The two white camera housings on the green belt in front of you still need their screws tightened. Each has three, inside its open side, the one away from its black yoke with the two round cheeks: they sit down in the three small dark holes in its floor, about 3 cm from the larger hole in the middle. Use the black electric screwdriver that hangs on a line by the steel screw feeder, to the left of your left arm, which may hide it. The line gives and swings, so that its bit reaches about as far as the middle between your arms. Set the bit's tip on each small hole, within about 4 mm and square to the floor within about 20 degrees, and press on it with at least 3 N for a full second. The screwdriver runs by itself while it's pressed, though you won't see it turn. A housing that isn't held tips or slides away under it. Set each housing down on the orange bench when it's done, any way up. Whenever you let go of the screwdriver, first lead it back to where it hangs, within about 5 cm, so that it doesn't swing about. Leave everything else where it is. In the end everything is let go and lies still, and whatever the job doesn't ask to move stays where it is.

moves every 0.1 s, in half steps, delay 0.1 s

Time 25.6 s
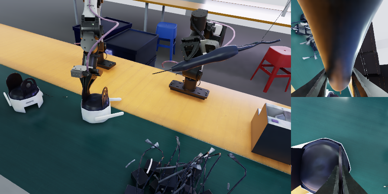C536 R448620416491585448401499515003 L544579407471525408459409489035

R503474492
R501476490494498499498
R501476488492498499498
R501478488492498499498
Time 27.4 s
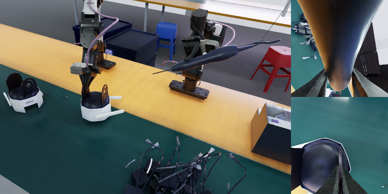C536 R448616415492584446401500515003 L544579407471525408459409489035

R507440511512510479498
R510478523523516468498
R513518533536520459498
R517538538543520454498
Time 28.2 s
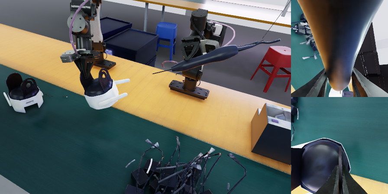C536 R450602414509588453407524528003 L544579407471525408459409489035

R533540529541520446498
R533538529541520444498
R533536529543520444498
R535534529544520442498
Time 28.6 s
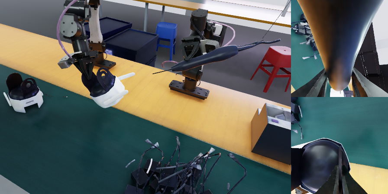C536 R453604415527589463420542543003 L544579407471525408459409489035

R537532530544520442498
R539530530544520440498
R541526530544518440498
R542524528542518438498
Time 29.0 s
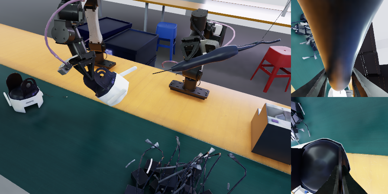C536 R455605416543585470436552557003 L544579407471525408459409489035

R542522528542518438498
R541520530544518436498
R541524532544518436498
R541530534546518434498
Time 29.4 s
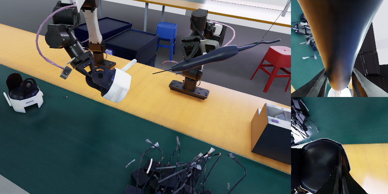C536 R457605417557578473453558567003 L544579407471525408459409489035

R541532534546518434498
R541530530547518432498
R540524528545518432498
R540520526543518432498
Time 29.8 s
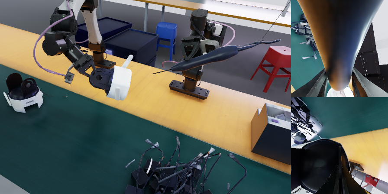C536 R461606419572565475477556579003 L544579407471525408459409489035

R538516524542516434498 L471494505
R534512523538514437498 L449490509
R530506521533512443498 L439486510
R528506521531512445498 L454494502498490498490
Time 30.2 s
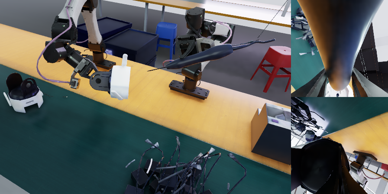C536 R464608420582551474497549587003 L537578409466526410459409490035

R526502521531510447498 L476498494496482500490
R524494520527508448498 L483496492494484501490
R518486518520504458498 L493488493492488503490
R514484517513500467498 L493486491491490505490
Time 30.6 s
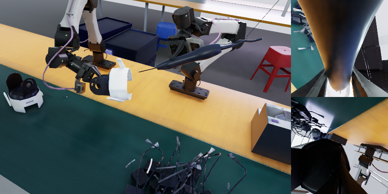C536 R467611421587540472512538592003 L530580409469529410457411487035

R510482519508498475498 L491486493491492505490
R510484523506496478498 L484488495491494505490
R510488527508494479498 L480492496494496503490
R510492527510492481498 L480492498494496503490
